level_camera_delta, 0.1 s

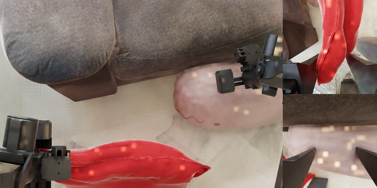R 281 1135 318, -19 95 26, 97 13 21, 85. L -214 932 66, 12 97 20, -1 20 -98, 50. Camera 991, 0 97 23, 100 0 0

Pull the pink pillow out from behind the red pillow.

R500497498500500500501 L500500505500500500495
